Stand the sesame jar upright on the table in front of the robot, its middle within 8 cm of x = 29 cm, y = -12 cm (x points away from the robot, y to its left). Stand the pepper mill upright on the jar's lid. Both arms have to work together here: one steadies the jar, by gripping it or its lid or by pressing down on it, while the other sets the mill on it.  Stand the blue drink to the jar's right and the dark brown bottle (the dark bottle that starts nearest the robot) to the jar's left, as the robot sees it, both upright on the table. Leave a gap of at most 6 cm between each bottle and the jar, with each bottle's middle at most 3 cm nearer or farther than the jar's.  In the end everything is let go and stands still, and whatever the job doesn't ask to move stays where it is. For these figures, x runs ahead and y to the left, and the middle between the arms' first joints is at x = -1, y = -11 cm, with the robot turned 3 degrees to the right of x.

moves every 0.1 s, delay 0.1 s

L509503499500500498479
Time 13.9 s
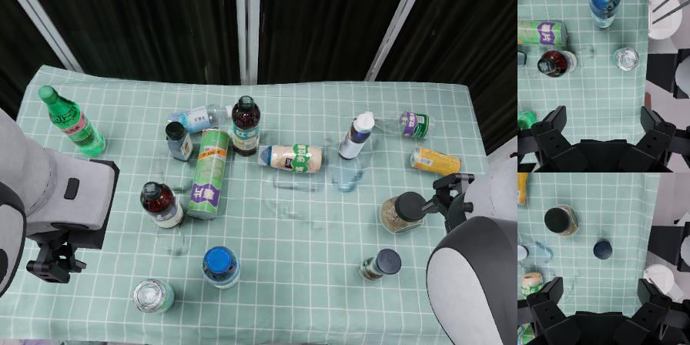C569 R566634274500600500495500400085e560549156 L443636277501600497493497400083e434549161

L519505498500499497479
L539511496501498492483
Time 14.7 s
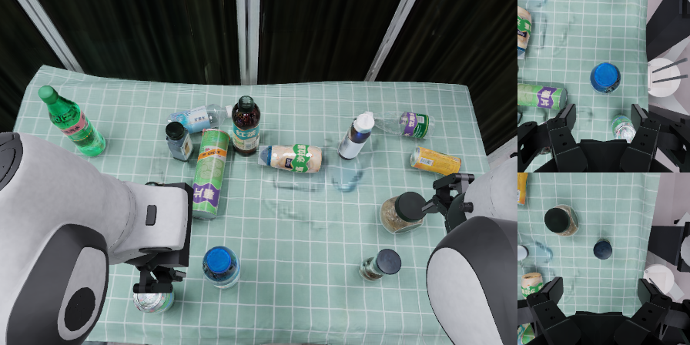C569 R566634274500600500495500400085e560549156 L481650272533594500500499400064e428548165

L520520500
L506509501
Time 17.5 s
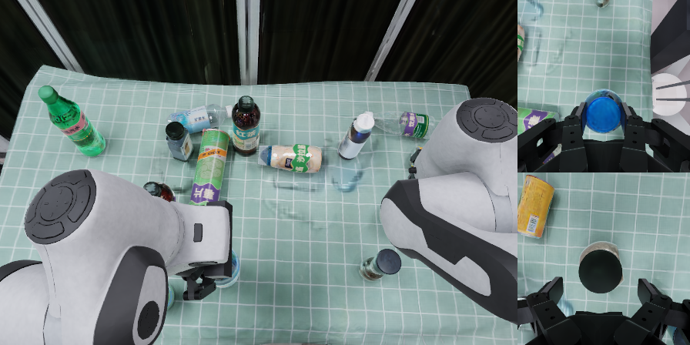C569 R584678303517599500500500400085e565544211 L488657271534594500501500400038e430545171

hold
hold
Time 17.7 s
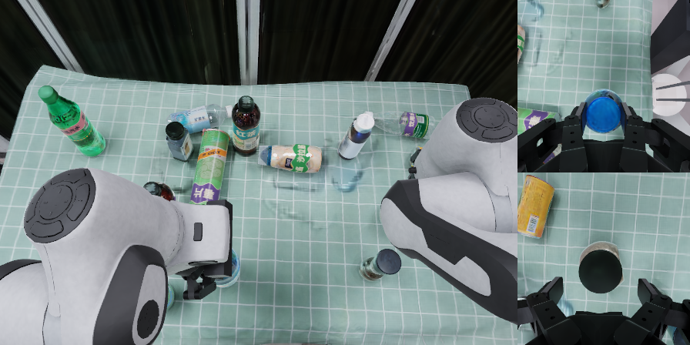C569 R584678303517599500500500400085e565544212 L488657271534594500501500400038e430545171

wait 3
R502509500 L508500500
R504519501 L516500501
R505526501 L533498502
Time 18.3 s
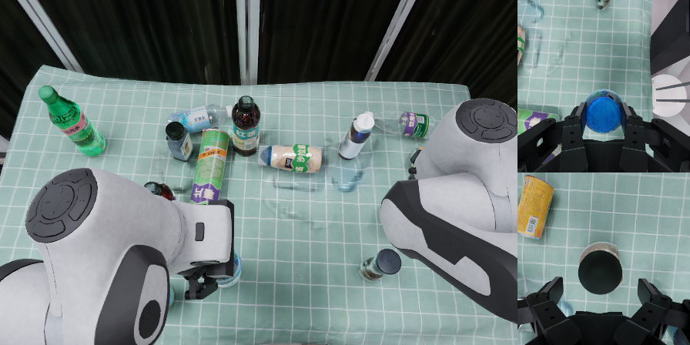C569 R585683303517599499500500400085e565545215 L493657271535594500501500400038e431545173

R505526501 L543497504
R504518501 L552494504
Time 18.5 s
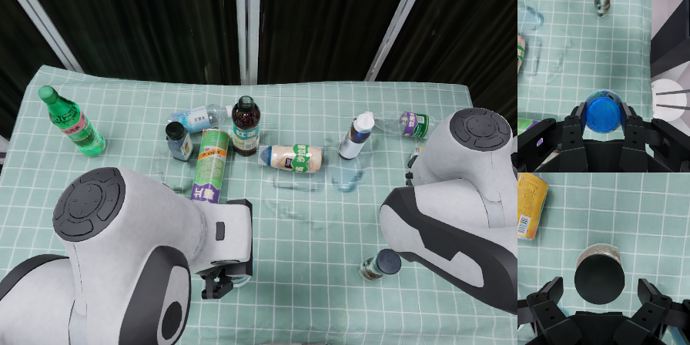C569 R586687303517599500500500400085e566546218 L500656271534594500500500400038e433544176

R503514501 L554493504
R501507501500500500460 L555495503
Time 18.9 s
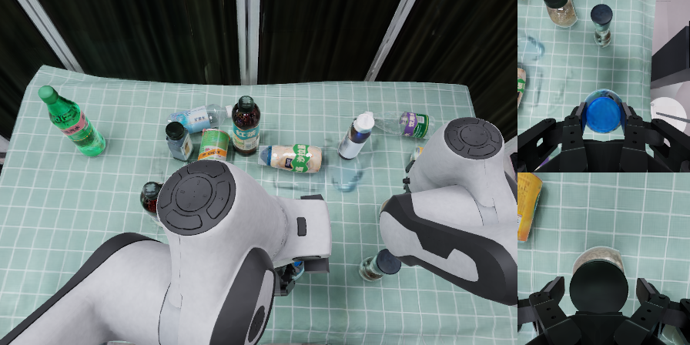C569 R586690303517599500500500400072e567548221 L523654272535594500501499400038e440542187

R500500501500500500460 L535514505
R500494500500500500460 L518519504
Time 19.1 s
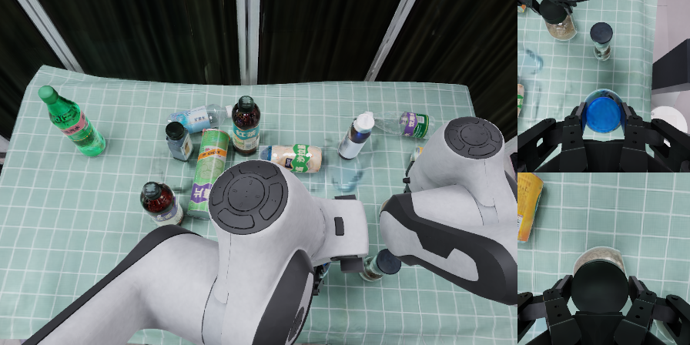C569 R586690303517599500500500400061e567547221 L531656272535594500501499400038e444542193

R500489500500500500460 L510519501
R499483500500499500460 L502514500
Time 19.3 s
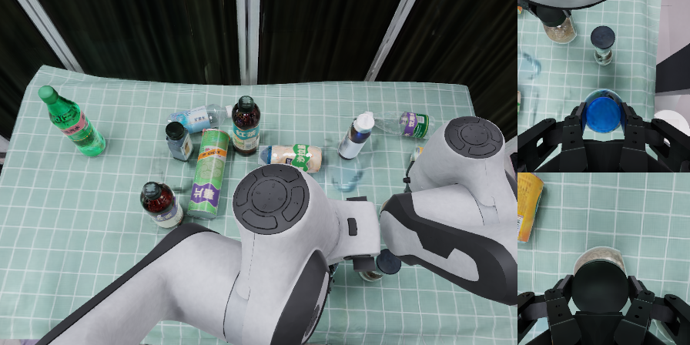C569 R587688303518598500500500400061e566547219 L533661273534594500501499400038e446542198

R499482500500499500460 L500511500
R499490499 L500505500
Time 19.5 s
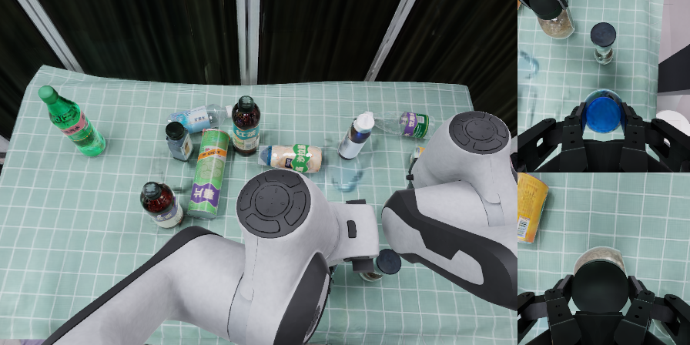C569 R587685303518598500500500400061e566546217 L533663273534594500501499400038e447542199

R499497499
L500501500500500500527
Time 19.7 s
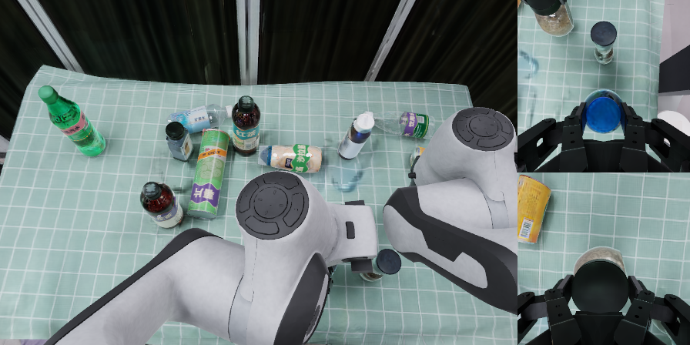C569 R587684303518598500500500400061e566546216 L533663273534594500501500400038e447542199

L500501500500500500527
R499499502 L500501500500500500527
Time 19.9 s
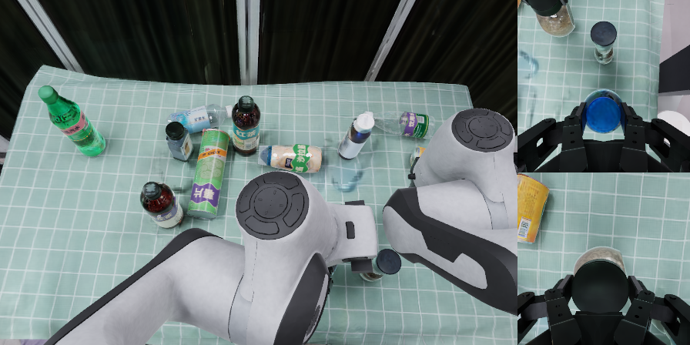C569 R587684303518598500500500400061e566546216 L533662273535594500501500400051e447542199

L499502499500500500518
L499503498500500500509
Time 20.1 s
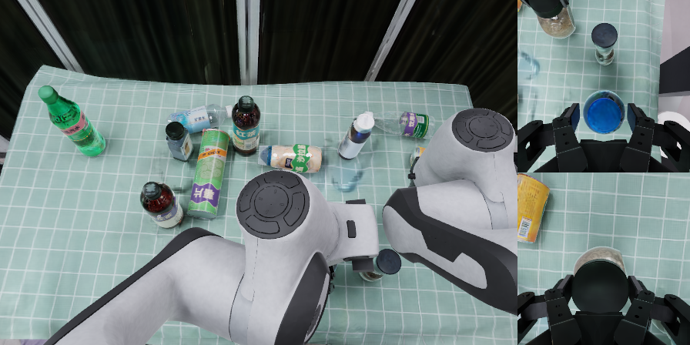C569 R586684303518598500501500400061e566546216 L533663273535594500501500400064e447542199

hold
hold
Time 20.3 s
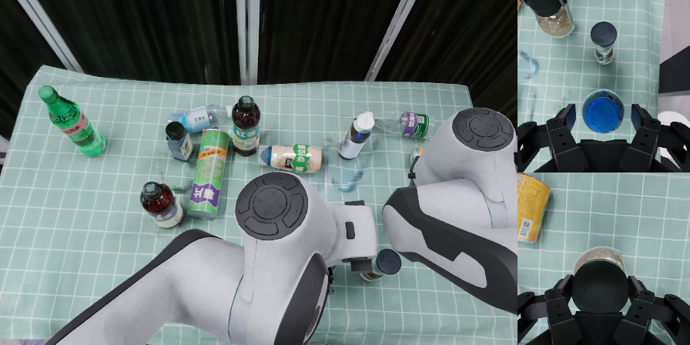C569 R586684303518598500501500400061e566546216 L533663273535594500501500400065e447542199

hold
hold
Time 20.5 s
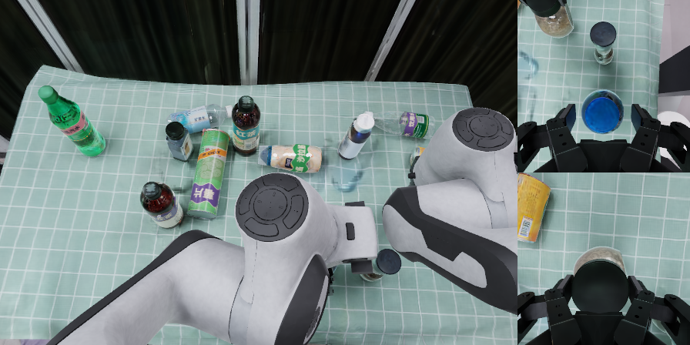C569 R586684303517598500501500400061e566546216 L533663273535594500501500400065e447542199

R491500501 L496492500
R482500503 L493483500
R464500505 L486477500500501498500
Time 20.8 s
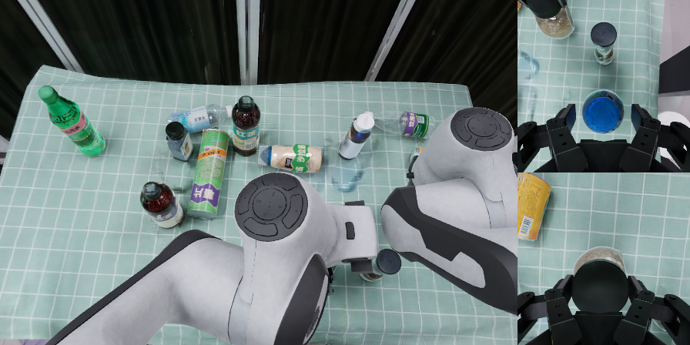C569 R581684304517598500501500400061e565546217 L532659273536593500501500400065e445542196

R455500506 L481479499500501496500
R446500505 L468493499499500490521
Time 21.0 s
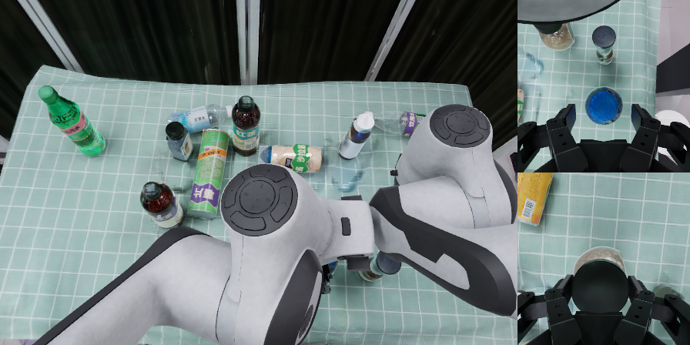C569 R573684305517598500501500400061e563546217 L529655273538593500501500400065e442542192

R444500505 L459503499499501486521
R442500503 L450516499500502479516
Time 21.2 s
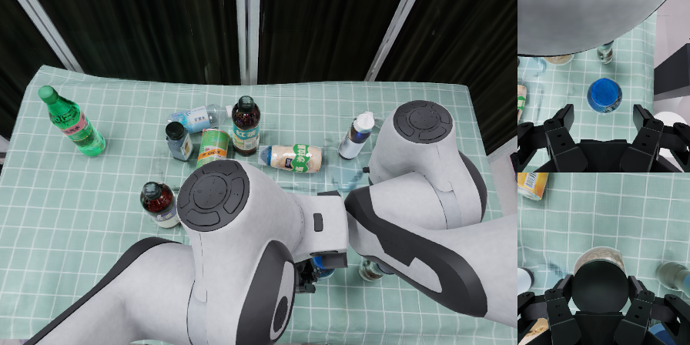C569 R561684306517598500501500400061e561546218 L520656273546589499500499400078e438542189

R442500501 L451521499500502475507
R443501496 L451528499501501472500
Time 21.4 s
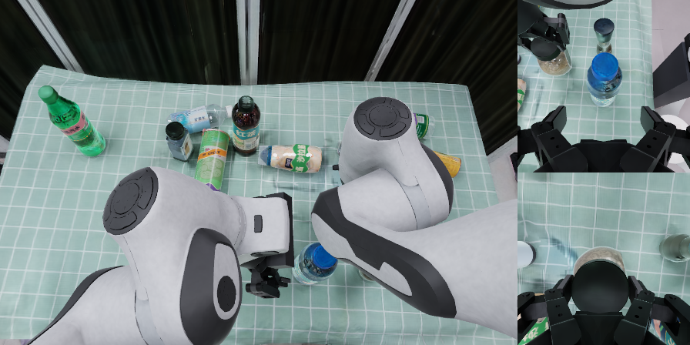C569 R549684306517599500501500400061e558547219 L511660273559580498499499400085e434542189

R444500493 L449533499501501471500
R446500485 L453535500501501474500
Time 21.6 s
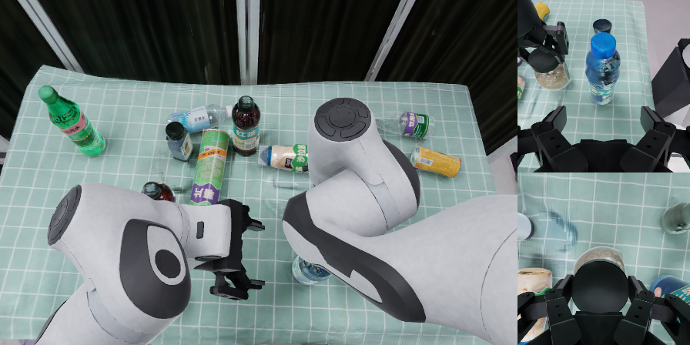C569 R536684305517599500501500400061e555547220 L501666273573569498499499400085e433541194

R447500480 L455535502501501477500e511503563
R452500471 L469525503501501486500
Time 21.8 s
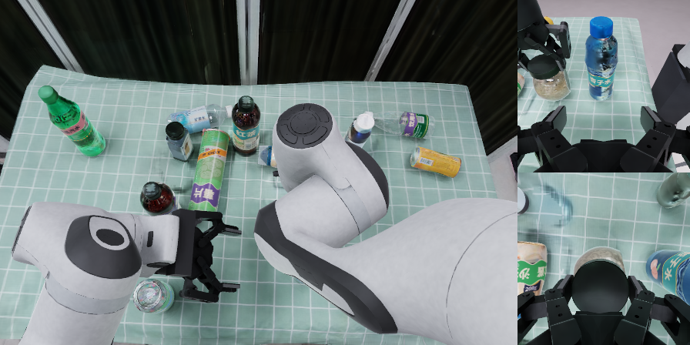C569 R522685300517598500501500400061e552547219 L489675273585553498498499400085e435542208

R455499465 L484513503500502493500
R466498458 L496503501
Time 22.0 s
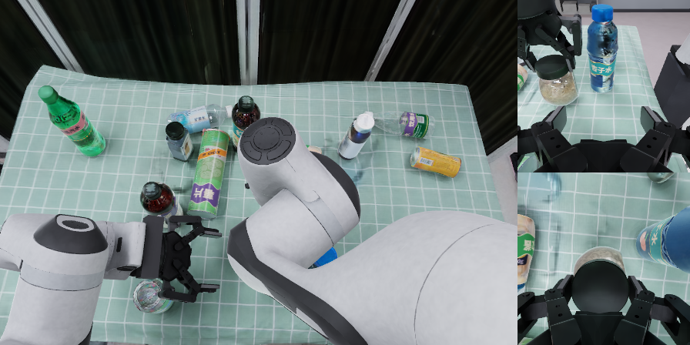C569 R515685294517598500501499400061e550547217 L488677274586551497497500400085e436543213

R473497455 L497500499
R485501456
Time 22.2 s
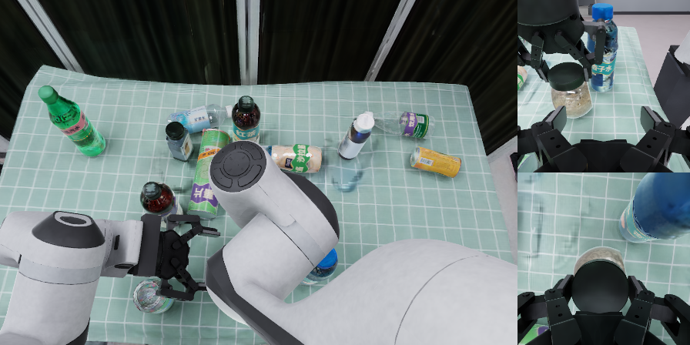C569 R508684285518598500501499400061e549545213 L486678274587550497497499400085e436543215

R491504459 L501498499
R496510473
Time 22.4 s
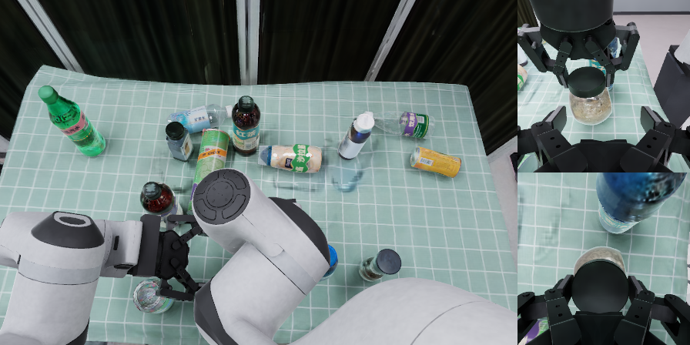C569 R506685276518598499501499400061e549544209 L487678274587550497497500400085e436543214

R498514486
R500514498
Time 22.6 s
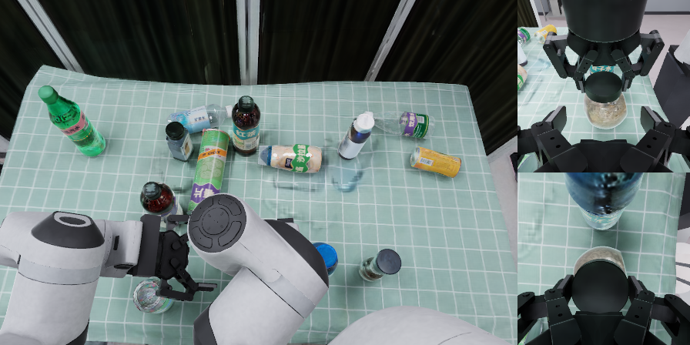C569 R505687273517598499501499400061e548544208 L487678273587550497497499400085e436543214

R501513500
R501506501
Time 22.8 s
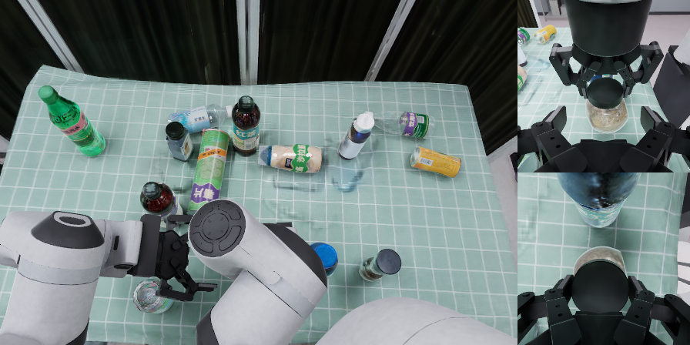C569 R505690272517598499501499400061e548545210 L487677273587550497497499400085e436543214

R501502501
R501502500500501500524
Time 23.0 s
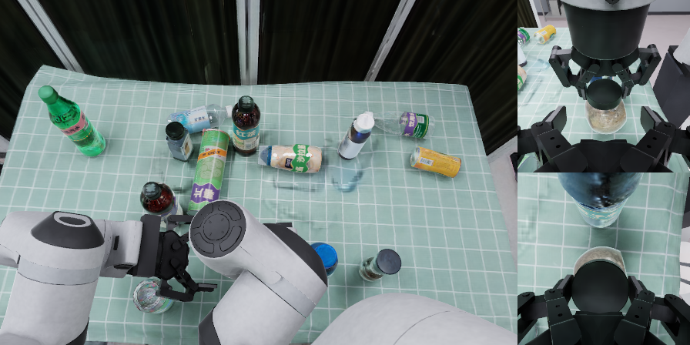C569 R505690273517598500501500400061e548545211 L487677273587550497497499400085e436543214

R501503500500501500524
R501503500500500500524
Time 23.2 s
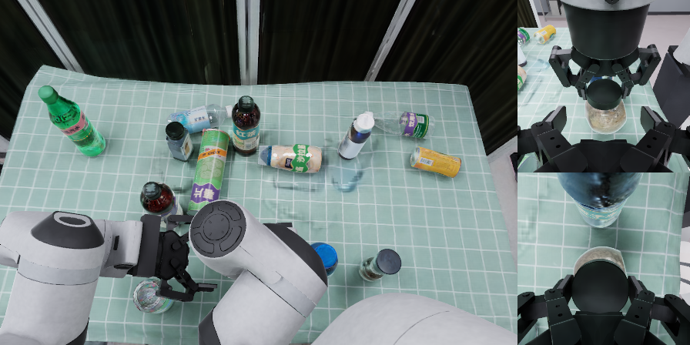C569 R505690273517598500500499400067e548545211 L487677273587550497497499400085e436543214

R500502500500500500518
R501501500500500500509
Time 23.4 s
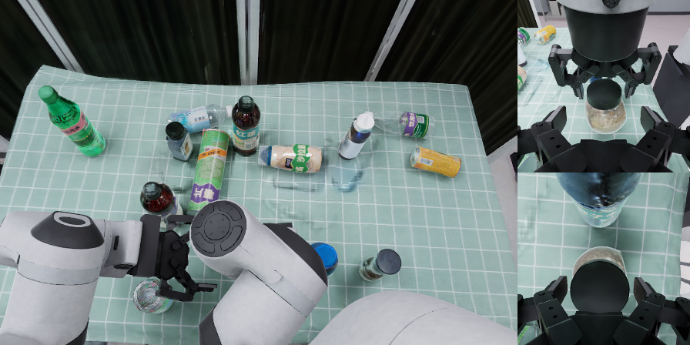C569 R505691273517598500500499400084e548545211 L487677273587550497497499400085e436543214

hold
hold
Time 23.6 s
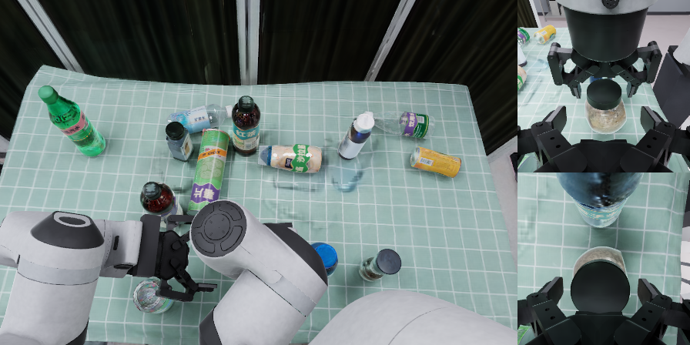C569 R505691273517598500500499400085e548545211 L487677273587550497497499400085e436543214

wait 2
R500491500
R500482500
R504463499
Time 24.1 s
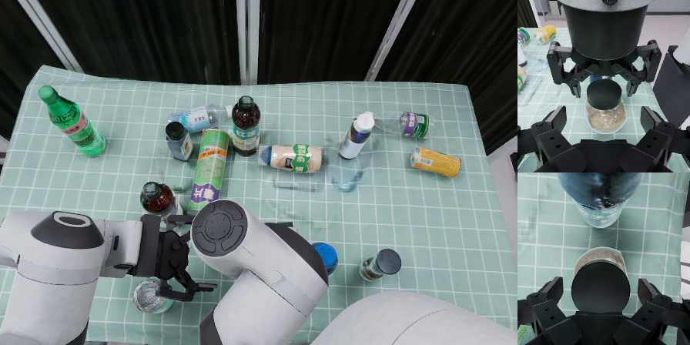C569 R505688273517599500500500400085e549544208 L487677273587550497497499400085e436543214

R508453498500500501500
R522449499500500503500
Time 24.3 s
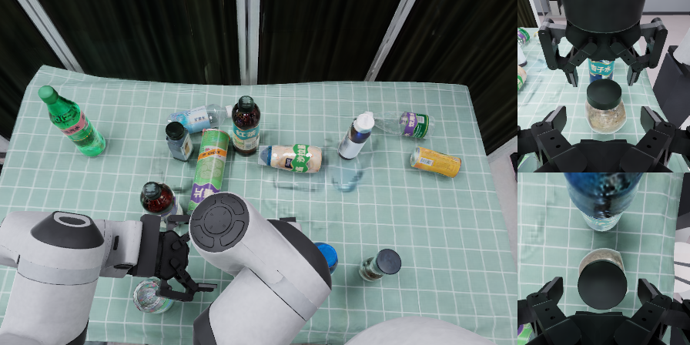C569 R506678273517599500500500400085e551543199 L487677273587550497497499400085e436543214

R533452500499500503500
R543458500499500504500
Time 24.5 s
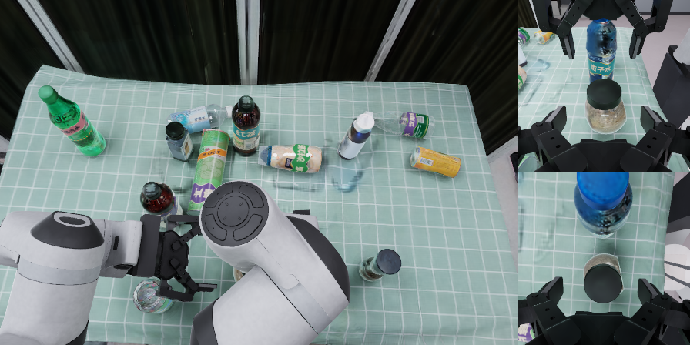C569 R513668274515599500500500400085e556542188 L487677273587550497497499400085e436543214

R543460499499500504500
R542472495499500504500
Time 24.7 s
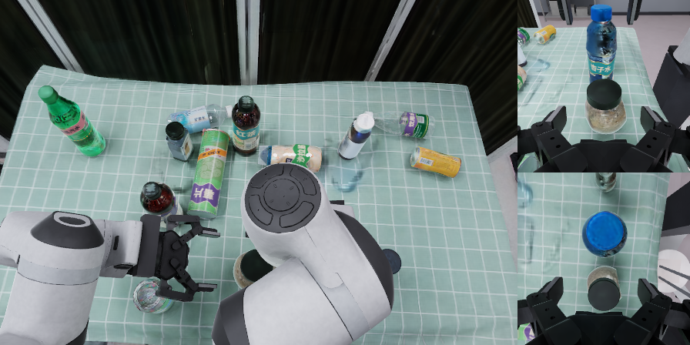C569 R522659274512599500500500400085e560542178 L487677273587550497497499400085e436543214

R540481495499500504500
R546498497500500505485
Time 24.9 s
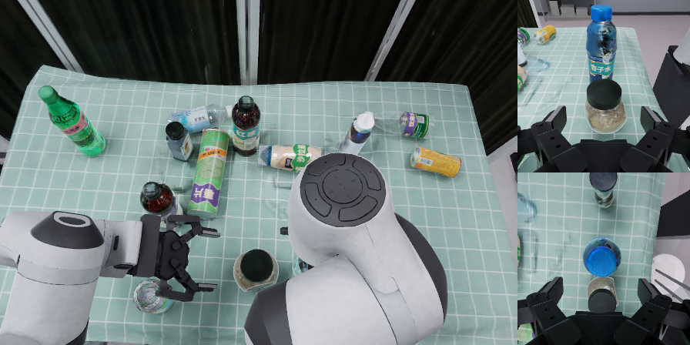C569 R533655273509600500500500400083e564544170 L487677273587550497497499400085e436543214

R554508499500500505485
R558519501500499504488
